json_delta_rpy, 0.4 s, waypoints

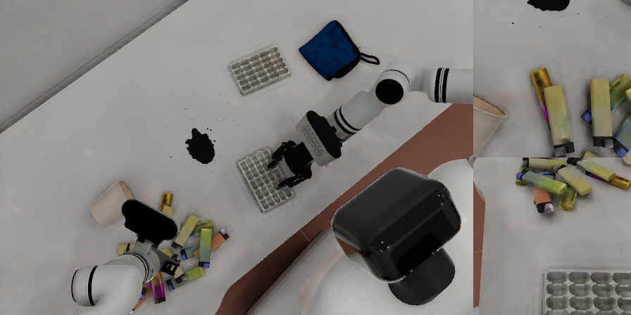R 252 -82 22, 18 61 -77, 96 -29 0, 40. L 291 208 73, 8 -25 -96, -96 -29 0, 37. Camera 117 178 1203, 18 -18 -97, -70 -71 0

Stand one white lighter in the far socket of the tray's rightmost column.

{"right": {"position": {"x": 7.8, "y": 42.8, "z": 0.2}, "rotation": {"roll": 0.3, "pitch": -0.4, "yaw": 0.5}, "grip": 0.63}, "left": {"position": {"x": -0.2, "y": -0.1, "z": -0.2}, "grip": 0.59}}
